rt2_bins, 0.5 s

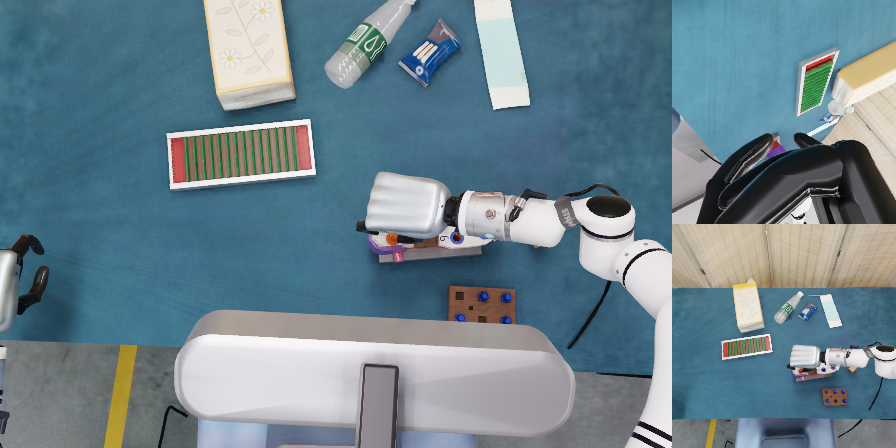R 378 -70 159, -44 14 -89, 19 98 7, 27, tips -22 102 113, -42 124 138, -43 79 92, -54 79 74, -68 84 61. L 320 420 187, 42 -61 -67, 88 9 47, 16, tips 28 98 114, 53 115 133, 49 78 87, 63 78 74, 72 83 55. Camera 209 1 1117, 19 1 -98, 3 -100 0

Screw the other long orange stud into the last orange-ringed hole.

0 131 122 116 120 130 140 172 128 128 128 128 128 128 128 128 128 128 128 128 128 128 128 128 128 128 128 128 128 209 128 128 128 128 128 128 128 128 128 128 128 128 128 128 128
